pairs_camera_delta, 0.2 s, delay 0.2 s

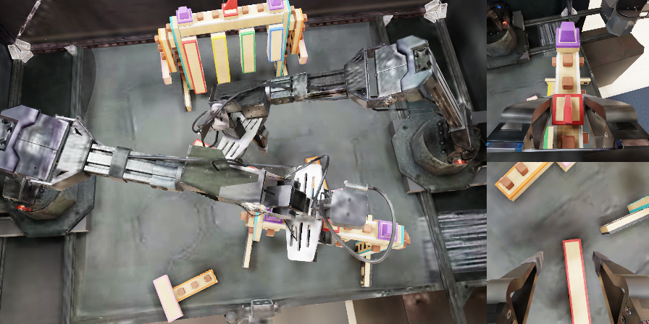R 29 1 890, 32 55 77, -54 77 -33, 62. L 161 110 658, 71 33 62, -16 94 -32, 31. Camera 910, -1 -32 -95

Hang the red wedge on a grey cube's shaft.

R: position x=-11 y=+12 z=+17 rotation rx=+7.6 ry=-7.4 rz=-4.4 grip=+1 | L: position x=-3 y=+5 z=+21 rotation rx=+0.8 ry=-2.5 rz=+0.9 grip=-31
